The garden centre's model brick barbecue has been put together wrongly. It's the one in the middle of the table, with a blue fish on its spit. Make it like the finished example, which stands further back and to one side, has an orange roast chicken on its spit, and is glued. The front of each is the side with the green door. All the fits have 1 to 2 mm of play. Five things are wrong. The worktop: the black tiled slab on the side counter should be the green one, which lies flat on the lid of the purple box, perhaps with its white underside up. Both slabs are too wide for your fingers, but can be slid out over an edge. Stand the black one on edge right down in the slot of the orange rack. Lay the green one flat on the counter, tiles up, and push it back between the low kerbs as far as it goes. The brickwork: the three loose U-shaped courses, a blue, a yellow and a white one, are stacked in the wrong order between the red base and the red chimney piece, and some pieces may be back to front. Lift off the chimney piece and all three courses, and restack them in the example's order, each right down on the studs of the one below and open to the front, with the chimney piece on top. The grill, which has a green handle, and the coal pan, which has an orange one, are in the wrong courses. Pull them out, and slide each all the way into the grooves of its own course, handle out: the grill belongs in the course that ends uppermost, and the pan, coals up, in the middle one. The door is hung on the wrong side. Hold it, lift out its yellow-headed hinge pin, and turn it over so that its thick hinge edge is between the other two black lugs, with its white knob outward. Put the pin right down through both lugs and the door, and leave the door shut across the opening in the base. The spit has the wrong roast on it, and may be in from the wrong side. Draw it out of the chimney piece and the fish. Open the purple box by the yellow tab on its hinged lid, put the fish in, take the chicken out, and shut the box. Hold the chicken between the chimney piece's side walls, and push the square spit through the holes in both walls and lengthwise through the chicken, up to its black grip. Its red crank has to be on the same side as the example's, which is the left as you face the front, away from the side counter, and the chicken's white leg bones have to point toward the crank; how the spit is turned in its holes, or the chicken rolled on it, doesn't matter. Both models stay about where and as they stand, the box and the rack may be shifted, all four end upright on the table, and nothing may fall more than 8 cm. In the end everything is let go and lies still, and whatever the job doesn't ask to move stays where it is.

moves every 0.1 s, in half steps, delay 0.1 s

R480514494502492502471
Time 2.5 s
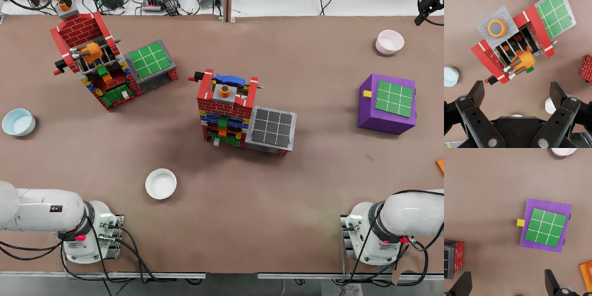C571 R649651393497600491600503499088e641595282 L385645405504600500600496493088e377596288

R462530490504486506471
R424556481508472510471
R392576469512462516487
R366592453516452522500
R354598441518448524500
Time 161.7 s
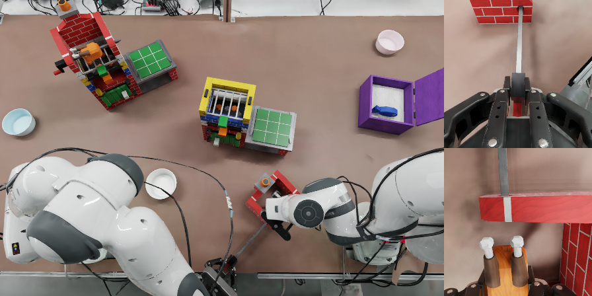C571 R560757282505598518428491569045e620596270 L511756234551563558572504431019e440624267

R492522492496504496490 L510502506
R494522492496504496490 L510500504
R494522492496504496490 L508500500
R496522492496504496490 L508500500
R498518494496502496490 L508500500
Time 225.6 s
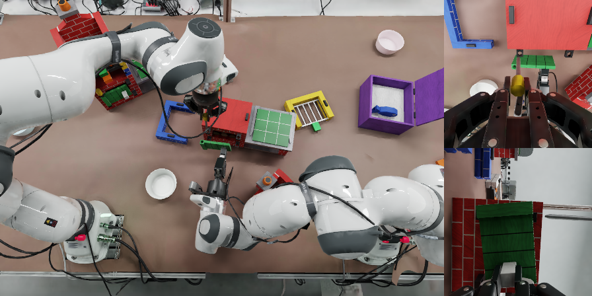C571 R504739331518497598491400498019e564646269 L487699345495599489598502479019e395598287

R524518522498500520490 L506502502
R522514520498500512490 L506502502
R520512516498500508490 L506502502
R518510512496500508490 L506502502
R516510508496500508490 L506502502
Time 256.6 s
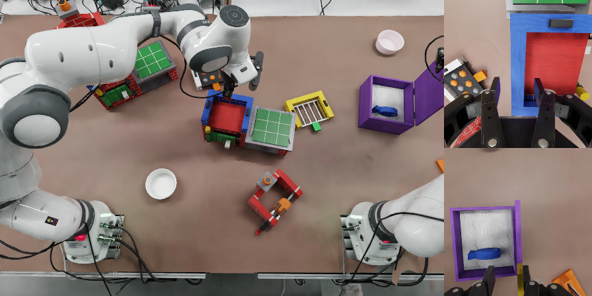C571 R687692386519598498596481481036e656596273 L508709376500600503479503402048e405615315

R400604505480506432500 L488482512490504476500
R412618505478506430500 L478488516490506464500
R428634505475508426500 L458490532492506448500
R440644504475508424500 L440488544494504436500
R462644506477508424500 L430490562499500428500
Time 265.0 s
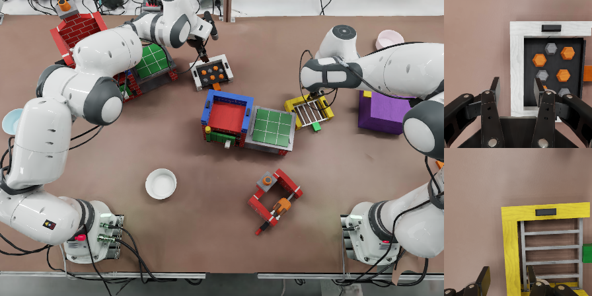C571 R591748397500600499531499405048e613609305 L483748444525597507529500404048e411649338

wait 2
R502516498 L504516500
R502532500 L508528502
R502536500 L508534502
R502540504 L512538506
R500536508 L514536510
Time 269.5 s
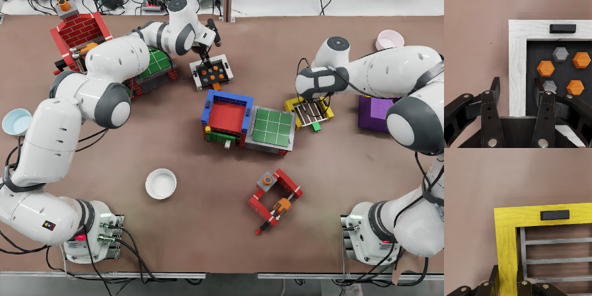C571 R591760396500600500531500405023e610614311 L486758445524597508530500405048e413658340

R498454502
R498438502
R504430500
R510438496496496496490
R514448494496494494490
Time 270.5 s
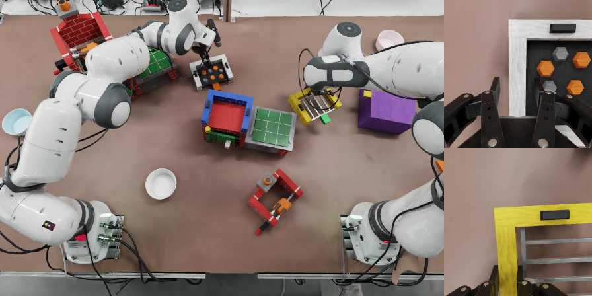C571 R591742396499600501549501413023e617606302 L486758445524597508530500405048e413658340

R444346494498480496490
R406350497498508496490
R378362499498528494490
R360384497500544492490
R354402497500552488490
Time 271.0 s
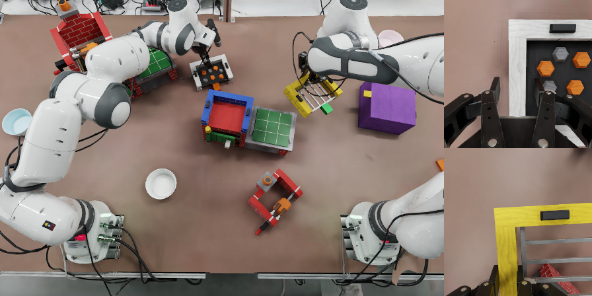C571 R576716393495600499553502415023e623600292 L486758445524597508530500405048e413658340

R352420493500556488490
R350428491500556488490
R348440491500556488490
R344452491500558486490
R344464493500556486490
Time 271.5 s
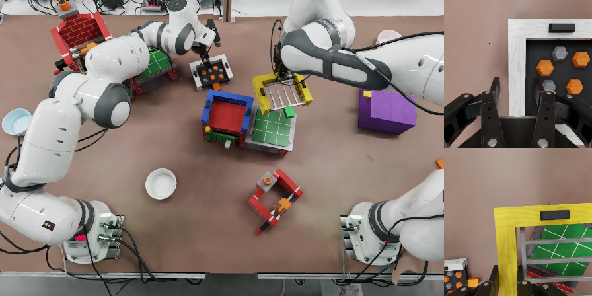C571 R546699384494600499521500402023e618600290 L486758445524597508530500405048e413657340

R344474493500554486490
R362484497502546486490
R378490501502540488490
R402494507502534488490
R420496511502530490490
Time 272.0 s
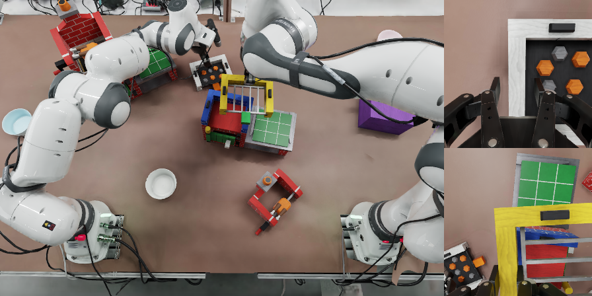C571 R520692376496600499493499400023e607605291 L486758445524597508530500405048e413657340

R438506514500524490490
R448516514500520492490
R462540516500514492490
R470560516500512492490
R476568516500510494490
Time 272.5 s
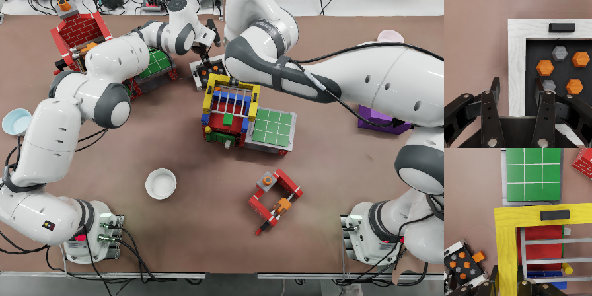C571 R511693374498600499482499402023e601609293 L486758445524597508530500405048e413657340

R478570520502508496490
R480562520502508498490
R484554516502506498490
R486542512502506498490
R486532510500506498490
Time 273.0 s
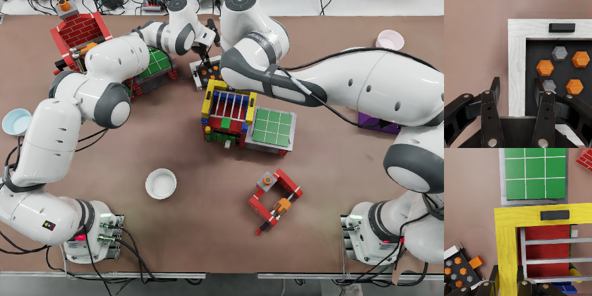C571 R510702375500600499482499402023e598611295 L486758445524597508530500405048e413657340

R486524510500506498490
R486520512500506498490e476518502
R486520512502506500490e476518502
R486520514502506498490
R488518514
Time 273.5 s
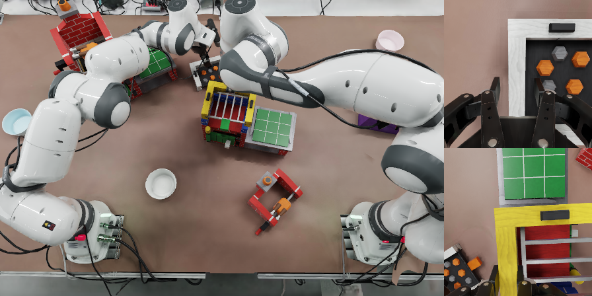C571 R510704375500600499481499402023e597612295 L486758445524597508530500405048e413657340

R490512512
R490502512
R494496510
R496492506
R500494500
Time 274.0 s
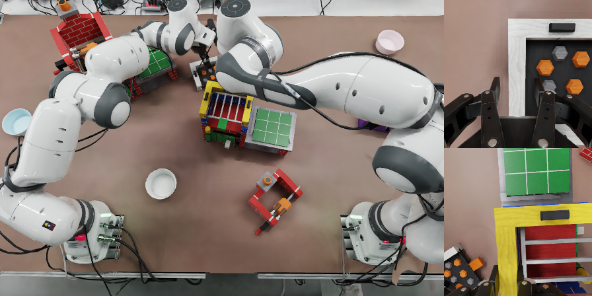C571 R508706377500600500479500402023e595614295 L486758445524597508530500405048e413657340

R502496496
R504500494
R506500494
R506500494
R506500496
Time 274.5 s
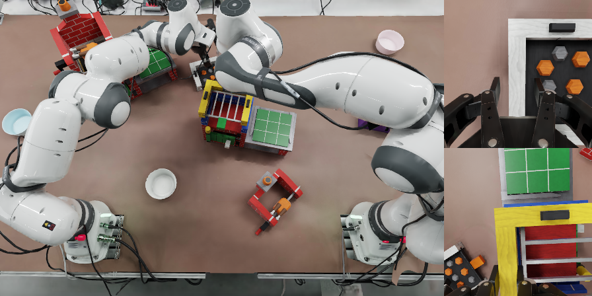C571 R508705377500600500479500402023e594614295 L486758445524597508530500405048e413657340

R504500498
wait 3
R504504498
R506508496
R506510496
R506512496
R506514498
R504514498
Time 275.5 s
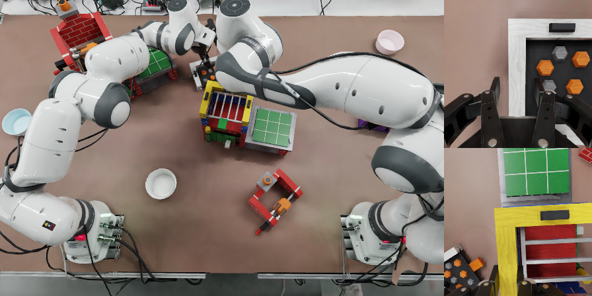C571 R509706377501600500479500402023e594614295 L485758445524597508530500405048e413657340

R502518498
R502520500
R500522500
R500524500
R498520502
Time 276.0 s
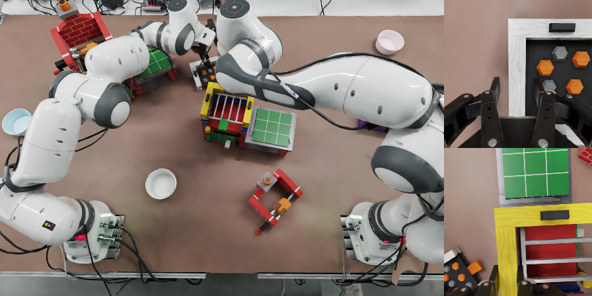C571 R510708376502600499479499402023e594614295 L485758445524597508530500405048e413657340

R496516502
R498512502
R498510502
R498510502
R498510502
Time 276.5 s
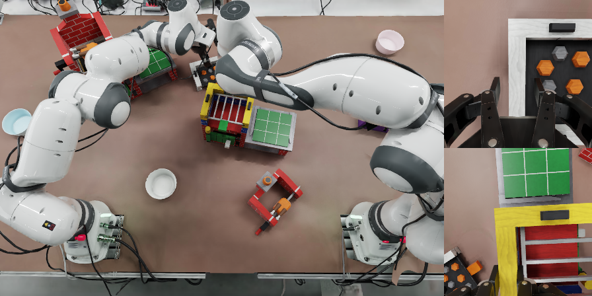C571 R509709376502600499478499402023e594614295 L485758445524597508530500405048e413657340

R500506502
hold
hold
R500502500500498502540 L502500500500500498460
R500502500500498502540 L502500500500500498460
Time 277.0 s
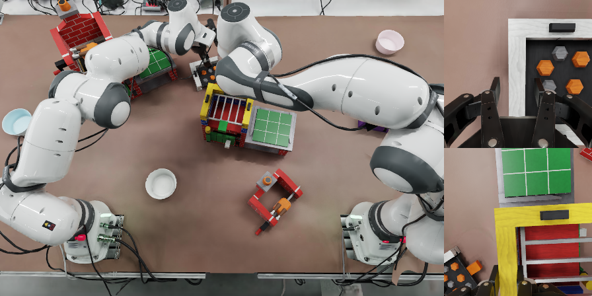C571 R509710376501600499479500402023e594614295 L485758445524597508530500405048e413657340

R500500500500500502540 L502500500500500498460
R504500496498500500540 L502500500500500498468
R506498494498500500529 L502502498500500498477
R506498494498498500516 L502502498500500498477
R504498494 L502500498500500498477
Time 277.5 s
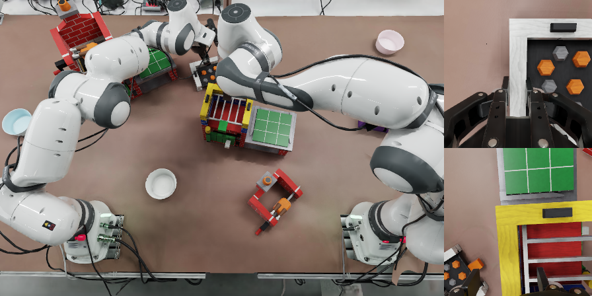C571 R509710377500600501479501402072e594614295 L485758445524597508530500405023e413657340

R504496496
R502496496
R502498498
hold
hold
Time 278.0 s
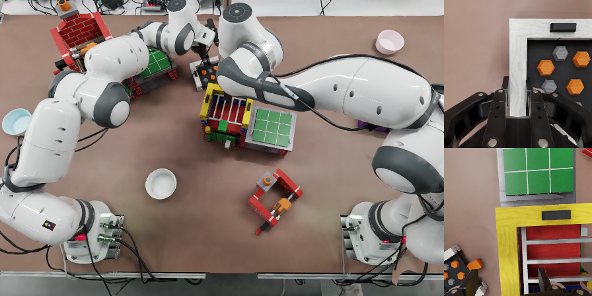C571 R509710376500600500479500402074e595614295 L485758445525597508530500405023e413657340

hold
hold
R500476498
R500454498
R500432498
R498420500
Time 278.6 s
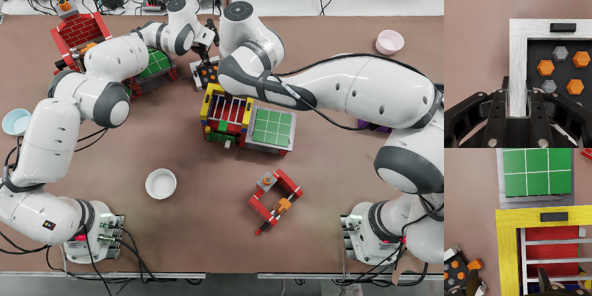C571 R510707376500600500479499402074e596613294 L485758445525597508530500405023e413657340

R498426500
R500440500502498500500
R506464494504496500500
R510482484504492500500
R526496454506482506500 L500480498
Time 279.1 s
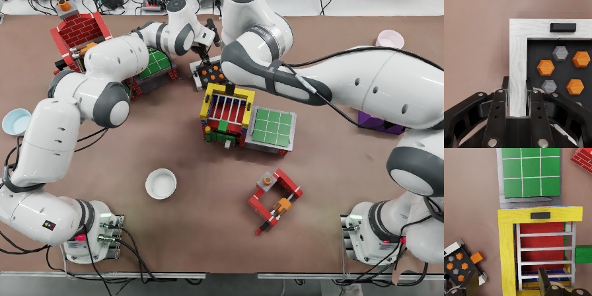C571 R510695374497600499481498402074e600609292 L486758445525597508530500405023e413657340

R539504424510472510500 L500458498
R559506386512462518500 L502420498498502502490
R579504353514454522500 L504386500
R587500347512454520500 L510348498500508502490
R589498353510456520500 L518326494500512502490
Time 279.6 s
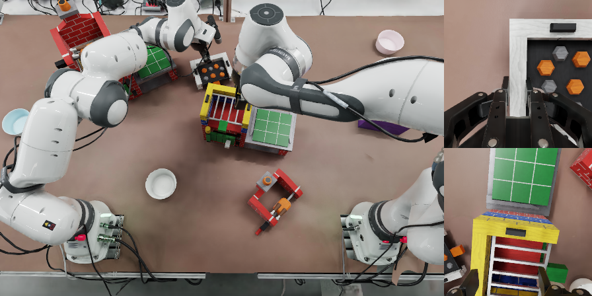C571 R515696359487599500501500400074e613601284 L487750444525596507528500404023e412653339

R577494381506466514500 L524312486500516502490
R561494408504472512500 L526308482502518502490
R544494432500480506500 L528312474502518504490
R528496446496486504500 L530320466504516504490
R524516436494480502500 L530334446504516506490
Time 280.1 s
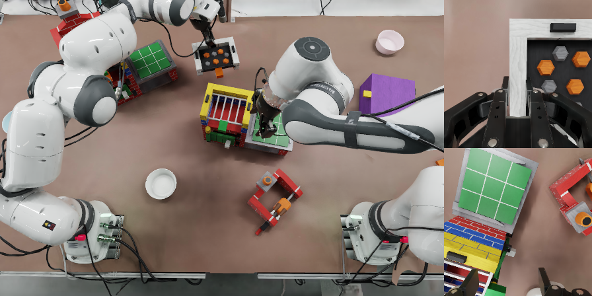C571 R528696337480598496521500402074e635594274 L493717438528596502517498402023e411640334

R525534420492472502500 L529346428506514506490
R533564396492458502500 L523374402506512506490
R539584380496448506500 L517396380506512508490
R537588384498448508500 L509420358504514510490
R535584394502450510500 L507430348504516510490
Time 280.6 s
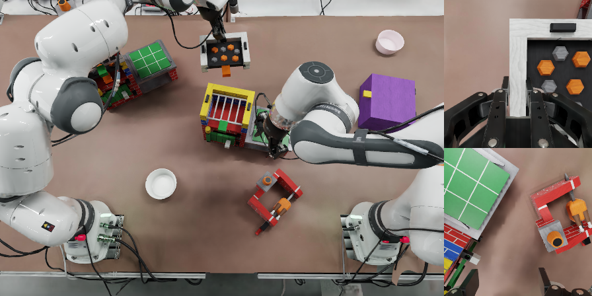C571 R535709317483597485547495412074e641594272 L504691416529596498504497400023e409624322

R527566414502458510500 L505440352506518508490
R520552432502466512500 L505446358508520506490
R510536450502474510500 L503456382510520504490
R504526462502478510500 L501462404508518502490
R500514474502484508500 L500468432508514502490
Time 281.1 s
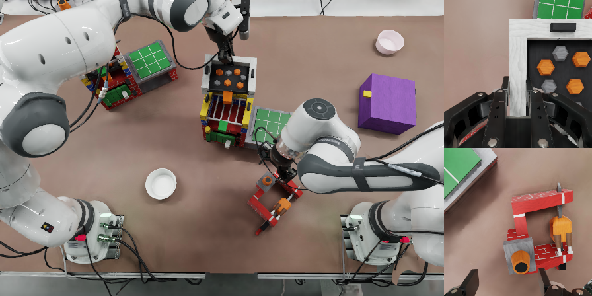C571 R541722304484597481566496425074e643594271 L509684388526596494489497401023e405611309

R496508480502488508500 L500470452508512500490
R492502488502492508500 L502470472506508498490
R490498492502494508500 L504470484506506498490
R488494496500498508500 L506478494504502496490
R488490500500500506500 L506486500504502496490
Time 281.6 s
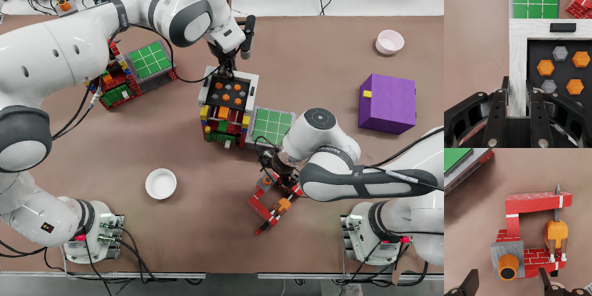C571 R543725300485597481572497430074e642594271 L509683375523597493479498402023e402606302

R486488502500500506500 L506506506504500496490
R486488504502500506500 L504522512504498496490
R486488504502500506500 L504528516504496496490
R486488504500502506500 L504528520504494496490
R490490502 L506518522504494496490
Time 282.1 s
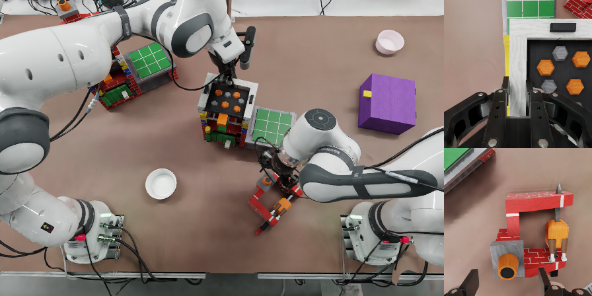C571 R542725299484597481572498431074e643594271 L509690372523597492476498403023e402605301

R494492502 L508510524504494496490
R496494502 L510498528504496494490
L510492528504496494490
L512486530504496494490
L512480530502496496490
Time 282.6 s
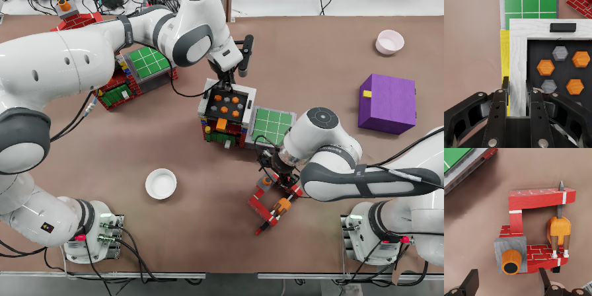C571 R541724300482596481571499430074e644594272 L509696372523597493476499403023e402605301

L510480530502494496490
L510480530502494496490
L510480530502494496490
L510480530502494496490
L510480528502496496490
L510482524
L510488516
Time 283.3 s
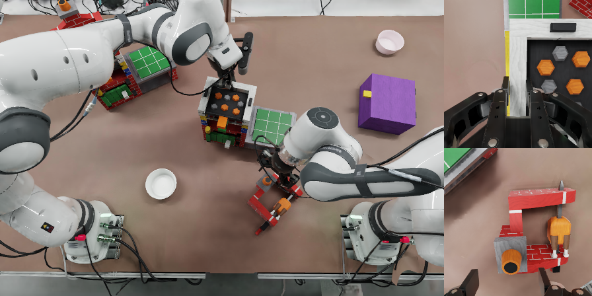C571 R541724300482596481571499430074e644594272 L509694374524597494477500403023e402605301

L508496508
L506504502
L502506498
L500504496
L500500494
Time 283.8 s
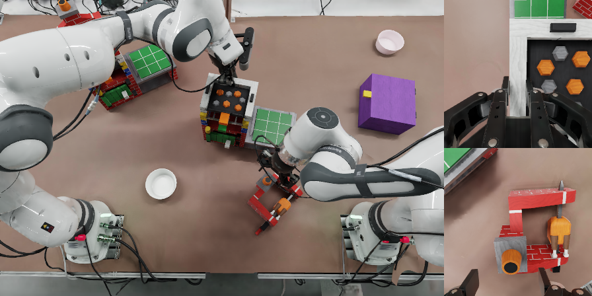C571 R541724300482596481571499430074e644594272 L510693376526597495478501402023e403606302

L498496494
L500496496
L500496496
L500498496
hold
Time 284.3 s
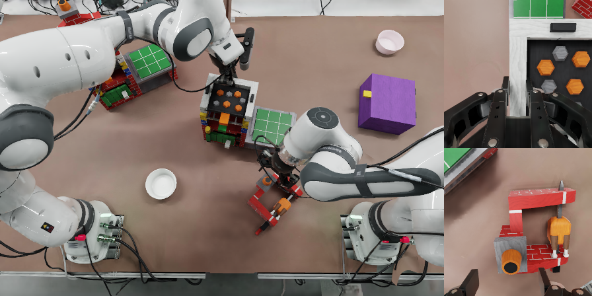C571 R541724300482596481571499430074e644594272 L510693375525597494478500402023e403606303

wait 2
L496500500
R496522494 L492504502
R494542490 L490508502
R492542492 L490510502
R492550494 L490512502
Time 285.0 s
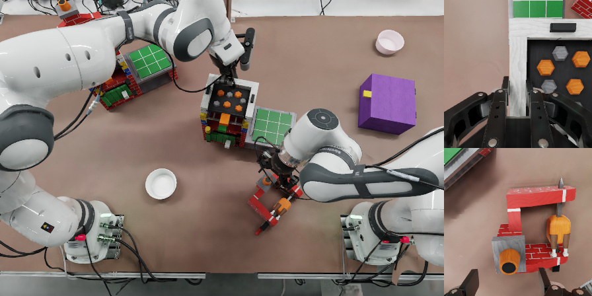C571 R541725298481596480571499430074e643594272 L511693375525597494478500402023e403606303

R490550498 L488514504
R490544500 L488514504
R490540502 L490514504
R490534502 L492514502
R490526504 L492512502
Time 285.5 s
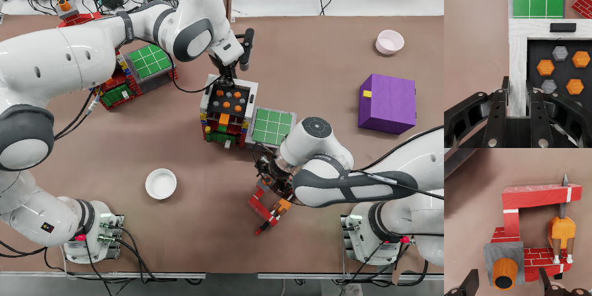C571 R540733297482596480571499430074e635594273 L510694375525597494478499402023e403606303

R490522504 L494514504
R490520504 L494516504
R490514506 L494520504
R492510506 L494524504
R492508506 L496524506
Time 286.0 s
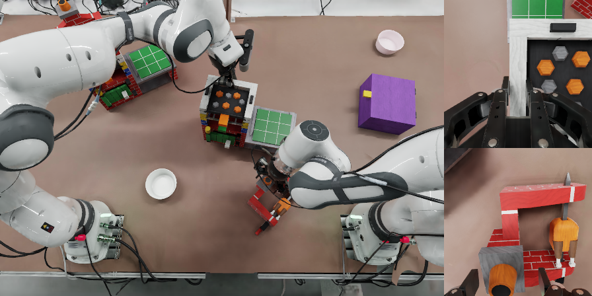C571 R540736296482596480571499430074e633594273 L510695375524597494478499402023e403606303

R492506506 L496524508
R492506506 L498520508
R492506508 L498516508
R492506506 L498516508
R492504504 L498516508
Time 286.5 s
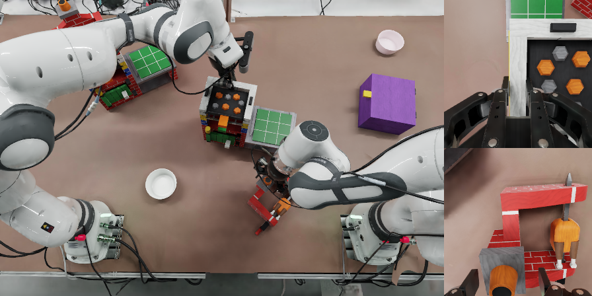C571 R540736296482596480571499430074e632594273 L509696375524597493478499402023e403606303

R492502504 L498516508
R494500502 L496516508
L496514506
L498510502
hold
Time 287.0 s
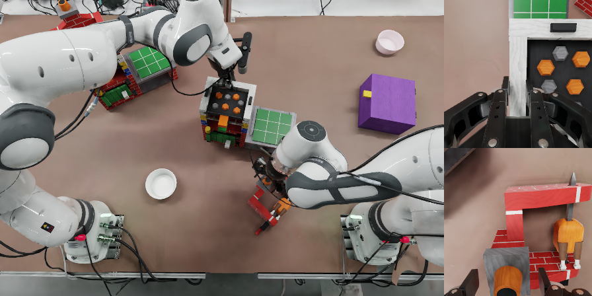C571 R539737297482596481571499430074e630595273 L509698376525597494479500402023e403606303

hold
hold
hold
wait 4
L500500500500500500518
L500500500500500500518
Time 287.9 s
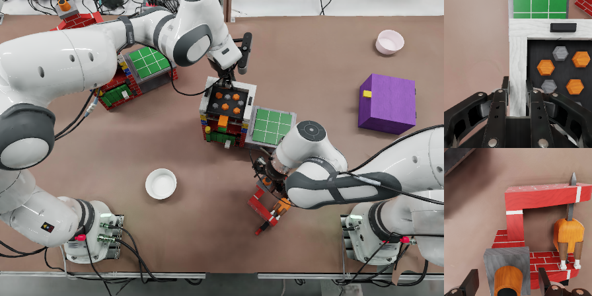C571 R538737297482596481571499430074e630595273 L509698376525597495478500402023e403606303

L500500500500500500518
L498500500500500500512
hold
hold
hold
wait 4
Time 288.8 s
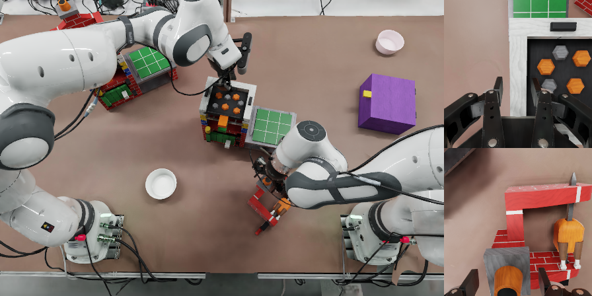C571 R538737297482596481571499430074e630595273 L509698376525597495478500403041e403606303

L494476500
L488452502
L482432502
L476418500
L474422498
L476434496
L476454494496504502500
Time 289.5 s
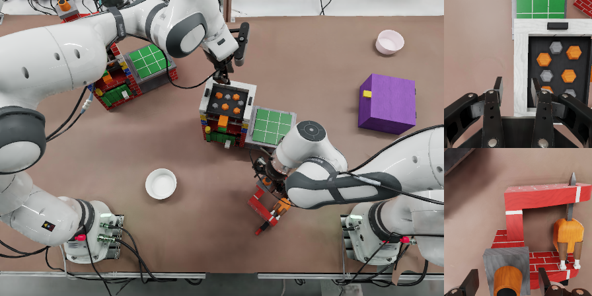C571 R539737297482596481571499430074e630595273 L506688377526597496478502402041e400604301

L474470492496506502500
L448482494498516504500
L422488495500522506500
L376494493502534510500
L338496489504542512500
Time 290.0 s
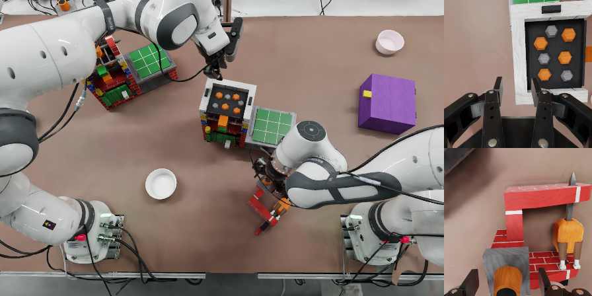C571 R539737297482596481571499430074e630595273 L499685379523597496470503405041e397602298

L312496487506548514500
L298496483508550514500
L296496481508550516500
L296498479508550516500
L310498481508548514500
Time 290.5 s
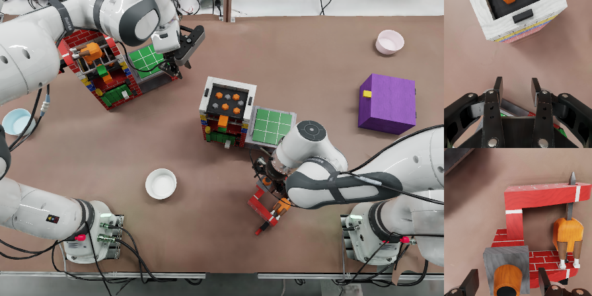C571 R539736297482596481571499430074e630595273 L466687381512599495442503419041e389597288

L322498483508546514500
L348496485508538514500
L370494487508532514500
L398492489508526512500
L418490491506522510500
